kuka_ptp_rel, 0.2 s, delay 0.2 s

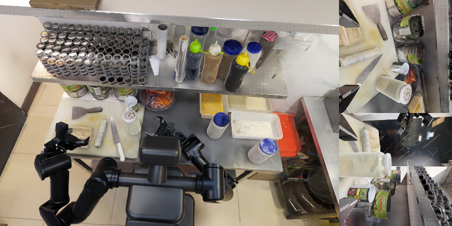R joints -3 -25 38 -122 -22 15 21, 366 100 160, 37 93 0, 93 -37 1, 107. L joints 36 28 74 -152 26 76 -67, 254 439 225, 74 -30 -60, -36 -93 2, 107. Camera -165 -45 1275, 49 2 -87, 7 -100 2

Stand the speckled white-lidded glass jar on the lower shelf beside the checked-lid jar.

R: PTP_REL {A1 -0.18, A2 0.17, A3 0.14, A4 0.26, A5 0.04, A6 -0.07, A7 0.04}
